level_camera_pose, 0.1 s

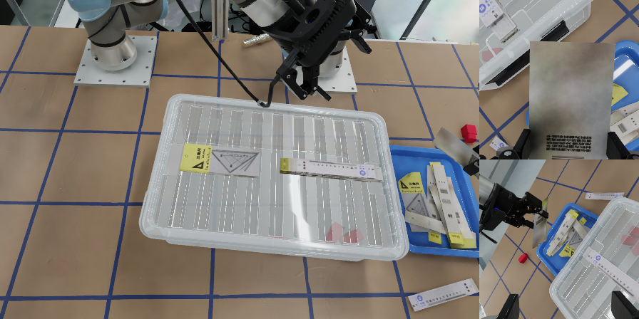R 197 361 369, 75 66 -3, -57 63 -53, 87. L 551 566 333, -20 98 -3, 66 16 74, 73. Camera 830, 5 87 49, 100 -6 0
R549590342575566497443563447087 L638641333480598497566516574073

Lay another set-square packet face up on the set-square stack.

R557589345579561499439579497088 L622616338460591495586540531062
